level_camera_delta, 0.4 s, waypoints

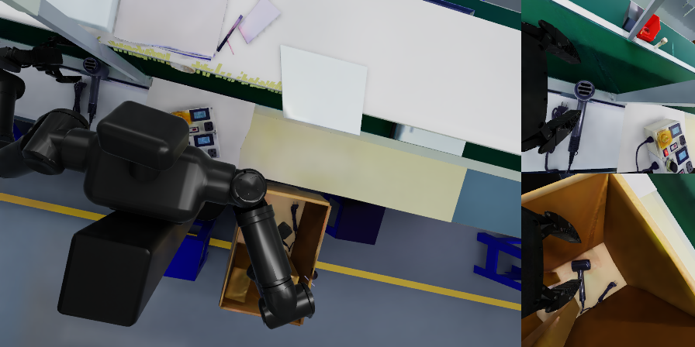R 112 1272 -351, 8 97 22, 72 10 -69, 87. L -609 1252 315, 43 89 17, 3 17 -98, 105. Camera 1401, 7 99 -10, 100 -8 0

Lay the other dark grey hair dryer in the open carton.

R502468496495470486501 L495516498501515510500
